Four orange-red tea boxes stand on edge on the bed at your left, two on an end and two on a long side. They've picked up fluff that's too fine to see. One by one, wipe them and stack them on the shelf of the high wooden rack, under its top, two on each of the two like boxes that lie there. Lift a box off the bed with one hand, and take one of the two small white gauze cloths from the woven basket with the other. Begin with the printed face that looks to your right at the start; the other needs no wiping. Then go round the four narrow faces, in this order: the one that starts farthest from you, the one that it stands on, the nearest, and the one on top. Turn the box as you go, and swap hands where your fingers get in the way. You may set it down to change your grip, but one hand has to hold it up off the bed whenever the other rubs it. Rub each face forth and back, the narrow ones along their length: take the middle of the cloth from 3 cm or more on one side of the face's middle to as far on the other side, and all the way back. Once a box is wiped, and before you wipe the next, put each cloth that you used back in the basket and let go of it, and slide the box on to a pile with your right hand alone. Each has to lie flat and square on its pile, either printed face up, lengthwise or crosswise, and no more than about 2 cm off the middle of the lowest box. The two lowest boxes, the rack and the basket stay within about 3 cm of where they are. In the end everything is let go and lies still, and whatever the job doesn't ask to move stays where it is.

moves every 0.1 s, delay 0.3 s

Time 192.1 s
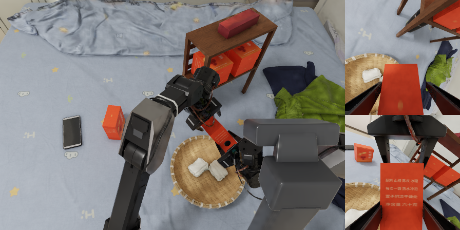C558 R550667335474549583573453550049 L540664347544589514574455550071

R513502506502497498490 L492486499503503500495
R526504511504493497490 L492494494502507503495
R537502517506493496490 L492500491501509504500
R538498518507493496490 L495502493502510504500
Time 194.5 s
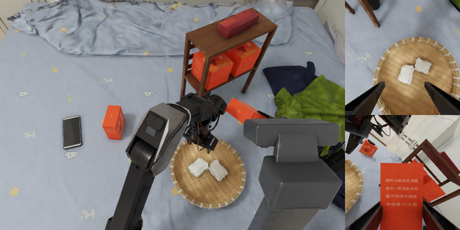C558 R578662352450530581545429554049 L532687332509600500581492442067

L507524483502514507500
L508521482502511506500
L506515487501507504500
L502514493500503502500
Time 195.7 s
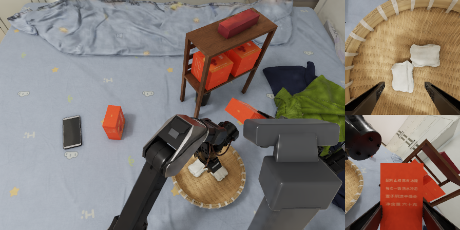C558 R578662352450530581545429554049 L536704324497600504561505421067

L497505499
L498503499
L498502500
L498501500
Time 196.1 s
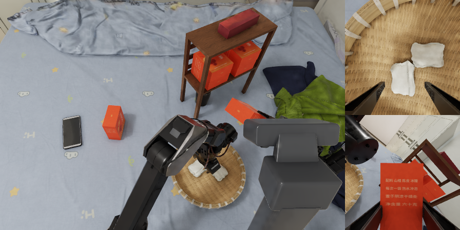C558 R578662352450530581545429554049 L536706324497600504561505421067

L498501500
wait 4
L500507501500501500500
L499513501
L498512500499501500500
L498510499
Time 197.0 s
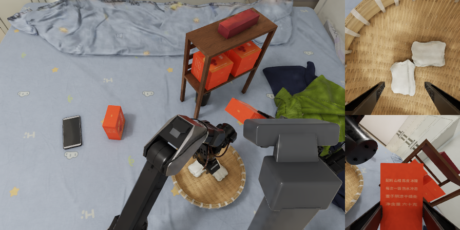C558 R578662352450530581545429554049 L536707325497600504561505421067

L500508500
L500508500
L500507499
L500507499
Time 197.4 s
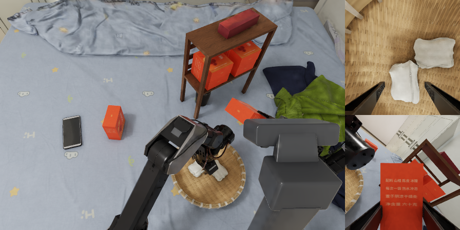C558 R578662352450530581545429554049 L535711325496600504560506420067

L500508499
L500505499
L500503499
L500502500
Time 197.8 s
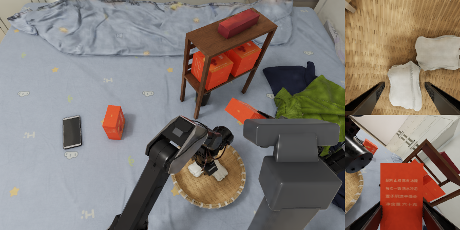C558 R578662352450530581545429554049 L535714325496600504560506420067

L500502500500500500460
L500501499499500500460
L501501499499500500460
L501500500500500499460
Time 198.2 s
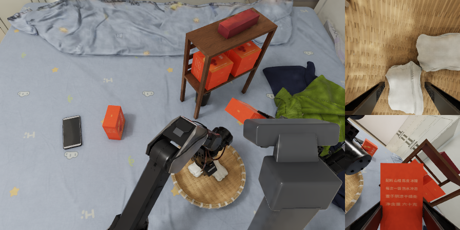C558 R578662352450530581545429554049 L535715325496600504560505420060

L501500500500500499460
L500499500500500500460
hold
hold
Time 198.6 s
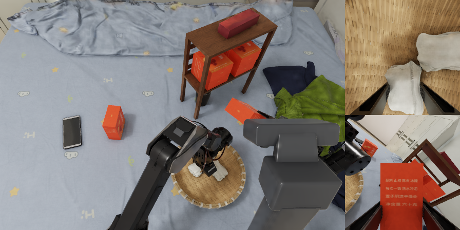C558 R578662352450530581545429554049 L535716325496600503560505420044

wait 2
L501492500
L501485500
L502473501
L505463501
L506467502
L503468507502500493490
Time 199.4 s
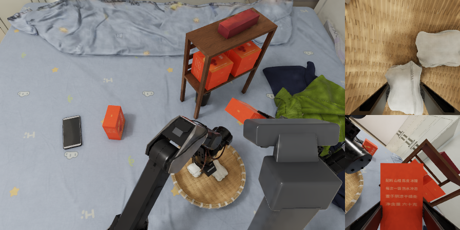C558 R578662352450530581545429554049 L534712324494600501560504420044

L498466511502499490490
L495468511502499491490
L495466513503498489490
L496464511503498486490
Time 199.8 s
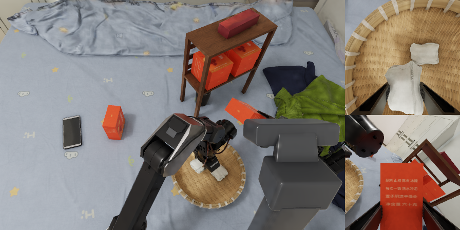C558 R578662352450530581545429554049 L535699325502600503559501420044

L495466511504498487490
L494463512505498486490
L494462511504499485490
L493465511504498487490
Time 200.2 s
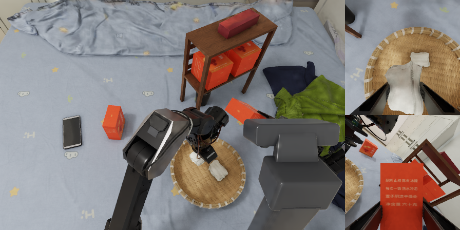C558 R578662352450530581545429554049 L534687329518598506560494421044

R493499497 L494464511505498486490
R485499494 L495462510505498485490
R484499494 L494467509505498488490
R481499493 L494466510505498486490
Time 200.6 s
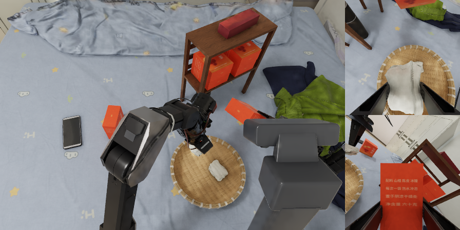C558 R577662351450530581545429554049 L533674333537593510559485420044

R477499492 L495464509505498484490
R479499493 L494472509505498489490
R478500492500498500490 L496471508505499488490
R478500492 L498471508505499485490
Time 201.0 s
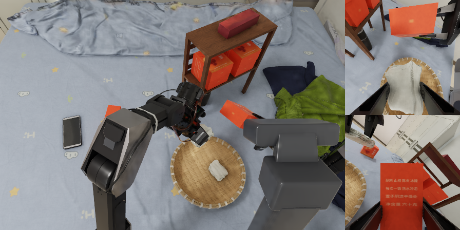C558 R570662348450530581545429554049 L531661336554583516557478421044

R481499493 L496480507504498490490
R483500494 L498485505503498493490
R484500495 L501488505502499493490
R483500494 L501491505501499494490
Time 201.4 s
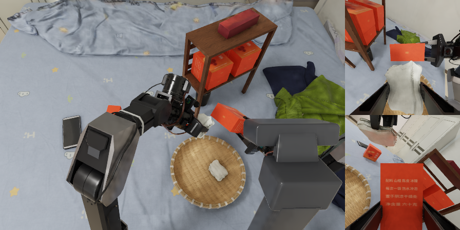C558 R563662345449530580544429555049 L530651339567571522554474420044

R486500495 L500493504501499495490
R489500496 L502498503501500497490
R491501497 L503502502
R491501497 L504504501
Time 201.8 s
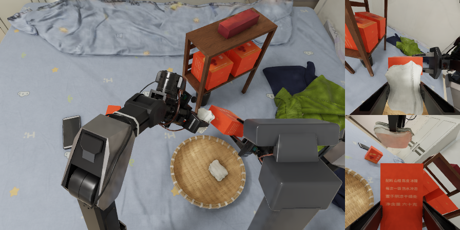C558 R557662343449530581545429555049 L531648341572565523552471419044

R491501497 L505505501
R491500497500499499490 L506506501
R494501497 L506505500
R497501498 L503504499
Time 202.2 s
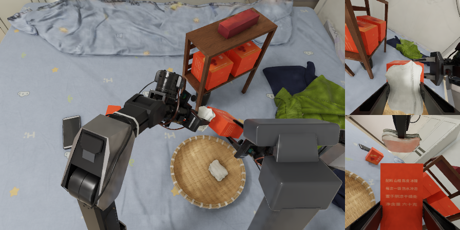C558 R554662342449530581545429555049 L532648342573564524552472419044

R498500500 L502502499
R499500500 L501502500
L501501500
hold
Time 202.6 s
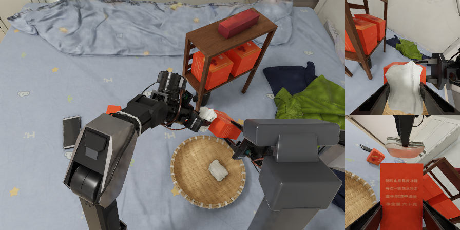C558 R553662341448530580544429555049 L533649342573564524552471419044

hold
L499511511
L496521521
L496519518
L496515517
L497512520
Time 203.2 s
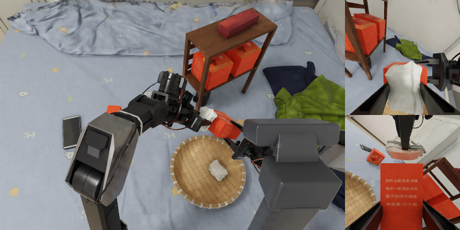C558 R553662341449530580544429555049 L533652345573564524551471419044

L499511518
L503512511
L508503497
R499498500 L511496487
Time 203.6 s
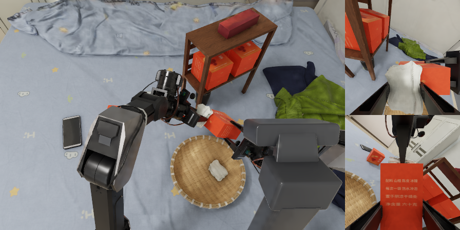C558 R553662341449531581544429555049 L532657351573564524552471420044

R499497500 L516490475
R498497499 L521487466
R498497499 L517490472
R498497500 L517490471499503499490
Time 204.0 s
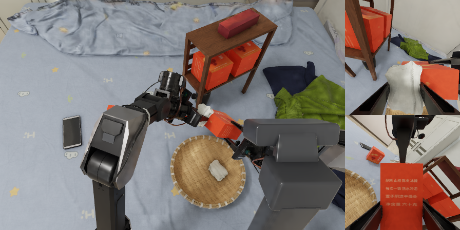C558 R554663341450531581544428555049 L534657349571565527555473421044

R499497500 L518490469
R500498501 L516492473499503499490
R500498501 L512495479499503498490
R500498501 L509497483
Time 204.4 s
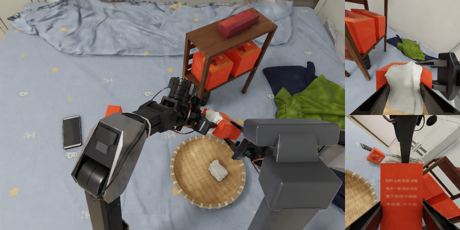C558 R553663341449531580543429555049 L540653340571564528555473421044

L502502494
L496507507
L488513521
L482518531
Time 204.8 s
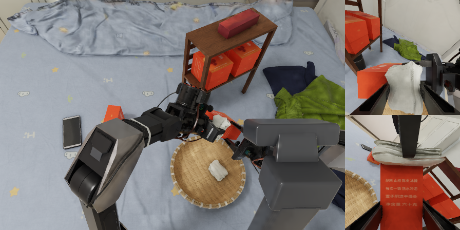C558 R553662341449531580544429555049 L544650335573563526553472420044

L485517526499498503490
L485518526499499503490
L484517529
L484516526498498502490
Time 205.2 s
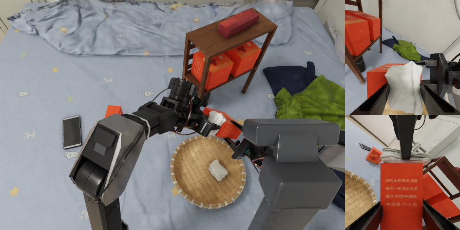C558 R553662341450531581544429555049 L540653341575562524551471419044

L488514520498498502490
L490512516
L488506510
L487500503
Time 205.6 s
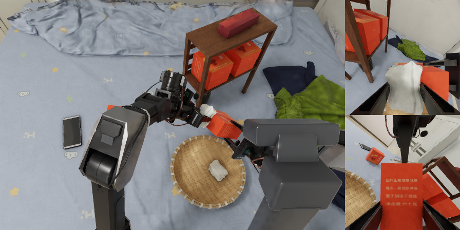C558 R553662341449531581544429555049 L534657350574563524551471419044

L487492496
R503501502 L487485492
R511498513503501497490 L490491488500500505490
R518497524506500493490 L492499484499500509490
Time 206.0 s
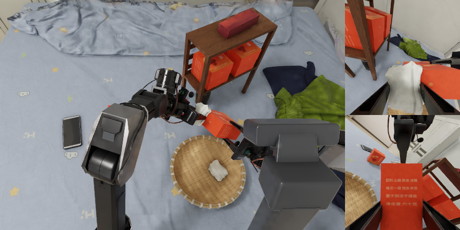C558 R552661341448530580544429555049 L530658352573565523552470420044

R524493532508502493490 L497509484498501512490
R525491533508502493490 L501514484497502512490
R524492530507501493490 L503516486497502511490
R524492530507501493490 L504519487497502512490
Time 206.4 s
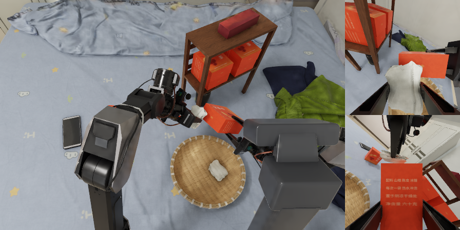C558 R556658348448525581539422549049 L527658347564573523556475421044

R525492530508501493490 L506521487497502512490
R526492531508501492490 L507523487496502512490
R519496522505501494490 L505516490497502507490
R520495521505501495490 L506517491497501507490
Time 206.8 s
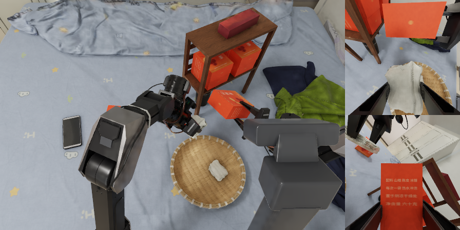C558 R564654359448519584531413539049 L528665342551584518559482421044

R522493523507500493490 L504522490497501511490
R528491529509501492490 L507526486496502512490
R521494521505501495490 L506520490497501508490
R522496519505501495490 L506519490497502508490
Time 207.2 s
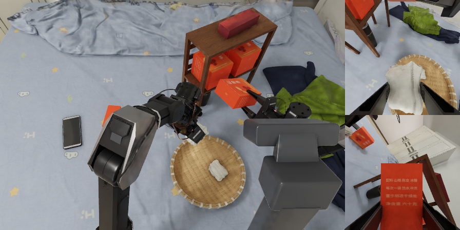C558 R571650368449514585523407530049 L529672338539591515560487421044

R525495520506500492490 L505523489497501511490
R531492525508501492490 L508528487496502512490
R523496517505501495490 L506521490497502508490
R524497516504502495490 L505523490497501509490
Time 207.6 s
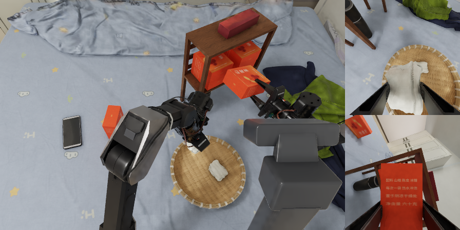C558 R578645376448508585515403519049 L531681334526596511562492422044

R527496517505500493490 L505527488498501512490
R530495519506501493490 L507529486497502512490
R529496518505502494490 L507533485496502512490
R526498516504502494490 L506534487497502512490
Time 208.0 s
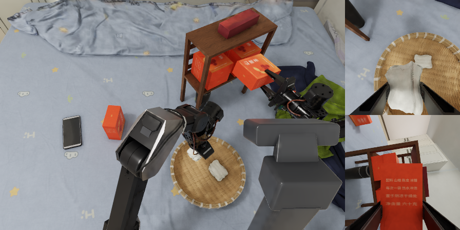C558 R587640383447503585508401508049 L532690330512599508562498421044

R520501512502502495490 L506527489498502509490
R512505507 L503525493499501504490
R505508503 L501522499
R503509502 L498519500
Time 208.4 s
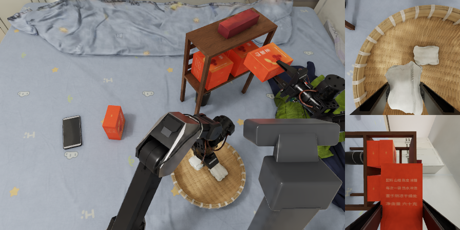C558 R596636388448499585500400499049 L535702325497600503560504420044

R503508502 L497516500
R502508502 L496514500
R502508502 L497511501
R502506502 L497510501
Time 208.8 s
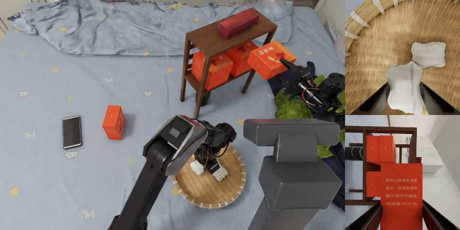C558 R597636389448499586500400499049 L536708325497600504560505420044

R501504501 L498509501
L498509501
L498509500
L497508501
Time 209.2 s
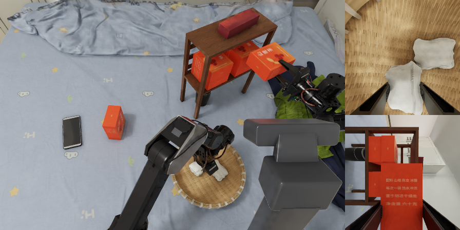C558 R597638389448501586500400500049 L535712325497600504560505420044

L497505500
L498502501
hold
hold
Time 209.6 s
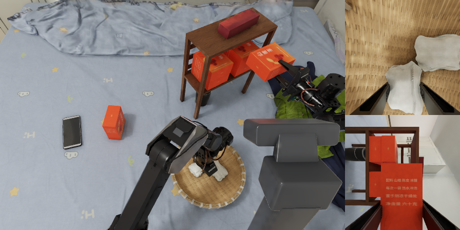C558 R597638389448501586500400500049 L535715325497600504560505420044

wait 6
L500500500499500500519
L500500500499500500519
L500500501500500500516
hold
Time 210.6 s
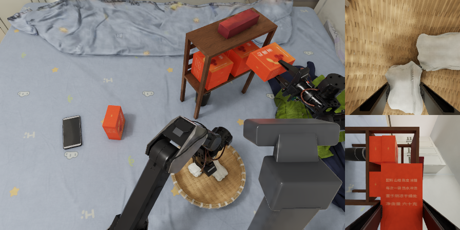C558 R597638389448501586499400501049 L535715325496600504560505420045

hold
hold
hold
R493500513501498501490 L501491500
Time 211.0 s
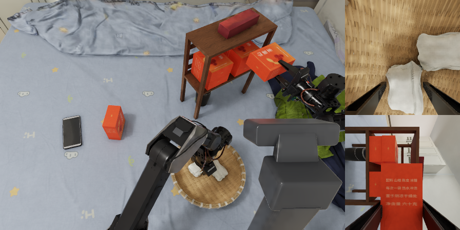C558 R597638389448501586499400501049 L535715325496600503560505420062

R485501526501496501490 L501482499
R481502533501497501490 L502471500
R479505534 L504463501
R484505526 L505469502
R488502520 L497472508503498497519
R489500517 L487472513503496497519
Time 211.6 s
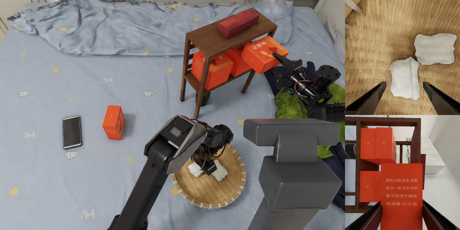C558 R592638398446499584500400499049 L534709324495600501559504420062

R488500518 L480469516503494497510
R491500513 L485476513503495497500
R493501509 L484481516503495496500
R494501508 L478483519503493496500
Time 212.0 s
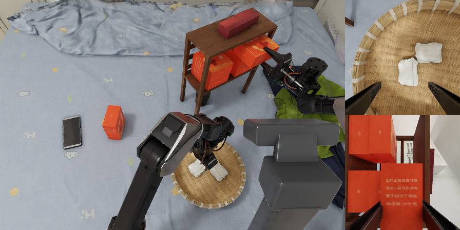C558 R587639407446500584500400500049 L530697328497600504563505422080

R494500508 L471484523504491497500
R495500506 L480486516503494497500
R497502503 L479490516503493496500
R498503501 L475492519503492496500
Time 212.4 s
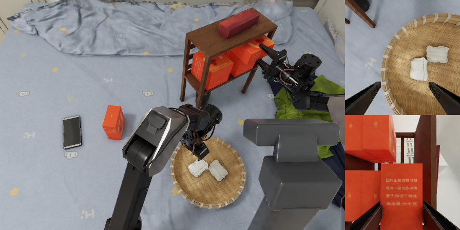C558 R585639411446499584500400500049 L522691335501600508569505428080

R498504501 L468492522503490496500
R498503501 L478492516503493497500
R498502501500500500524 L477494515503492497500
R498501500500500500524 L474495517503491496500
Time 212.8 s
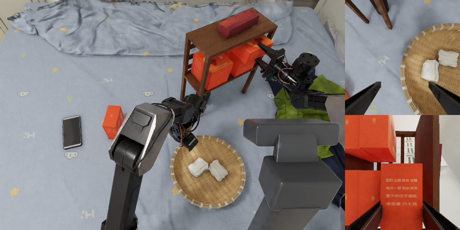C558 R584639411446499584501400499049 L513688342506599512576503435080

R499501500500500500519 L466494521504489497500
R499503500 L476494515503492498500
R501504496 L477495513503493498500
R504505492 L473495515504491497500
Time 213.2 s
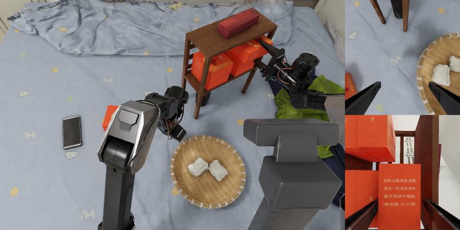C558 R584639412446498584501400498071 L503686348508598517584502445080

R505505490 L465494518505489497500
R505500493 L475495512504492498500
R505499492500501500500 L475495511504493498500
R507501489 L472495511504492497500
